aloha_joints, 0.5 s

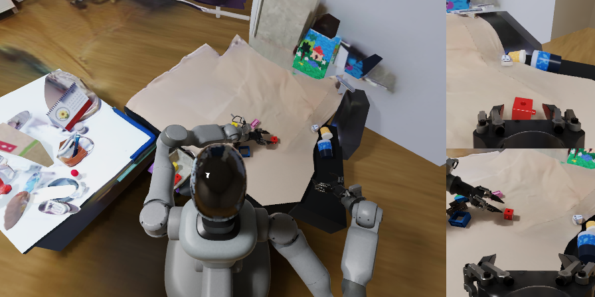R joints -132 51 111 121 51 -34 -50, 299 -472 205, 75 28 -60, 35 -94 1, 97. L joints 156 85 -90 -62 -91 -1 13, 591 -271 50, 27 -83 -49, -95 -31 0, 62. Camera -181 -7 1301, 48 1 -88, 6 -100 2
[2.730, 1.479, -1.568, -1.076, -1.589, -0.012, 0.229, 0.64, -2.312, 0.889, 1.932, 2.117, 0.887, -0.601, -0.875, 1.00]

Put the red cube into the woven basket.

[2.760, 1.529, -1.567, -1.009, -1.590, -0.007, 0.233, 0.64, -2.312, 0.889, 1.932, 2.117, 0.887, -0.601, -0.875, 1.00]
